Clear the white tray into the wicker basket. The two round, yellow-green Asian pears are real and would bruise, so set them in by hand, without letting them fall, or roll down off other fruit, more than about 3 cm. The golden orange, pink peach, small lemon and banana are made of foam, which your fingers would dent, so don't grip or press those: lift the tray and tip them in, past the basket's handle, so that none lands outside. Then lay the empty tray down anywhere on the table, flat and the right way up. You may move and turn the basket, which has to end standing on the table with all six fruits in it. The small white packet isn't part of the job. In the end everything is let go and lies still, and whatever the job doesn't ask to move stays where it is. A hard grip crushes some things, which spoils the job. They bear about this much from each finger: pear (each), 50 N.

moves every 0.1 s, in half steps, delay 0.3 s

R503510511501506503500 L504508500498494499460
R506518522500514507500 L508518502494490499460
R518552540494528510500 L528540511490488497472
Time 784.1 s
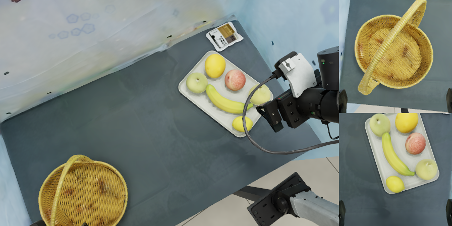C576 R564633291478590538583498555098 L453632214474587542587501550098

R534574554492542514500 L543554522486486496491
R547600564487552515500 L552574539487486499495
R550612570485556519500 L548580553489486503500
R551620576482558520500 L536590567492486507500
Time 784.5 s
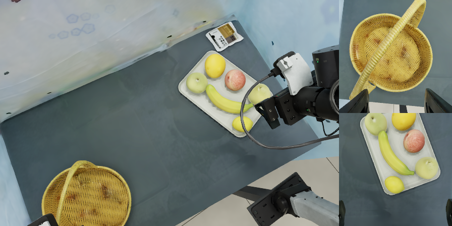C576 R566639294480591536587500549098 L456637216477590537587501550053

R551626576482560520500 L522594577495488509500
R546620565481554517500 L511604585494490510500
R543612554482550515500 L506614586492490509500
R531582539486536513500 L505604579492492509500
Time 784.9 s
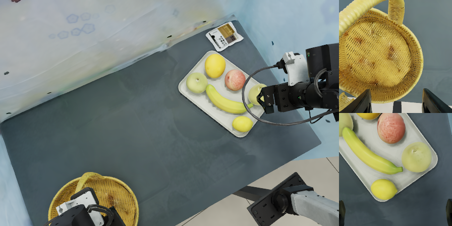C576 R576660302486595529598508521098 L468652223481594527588504548051

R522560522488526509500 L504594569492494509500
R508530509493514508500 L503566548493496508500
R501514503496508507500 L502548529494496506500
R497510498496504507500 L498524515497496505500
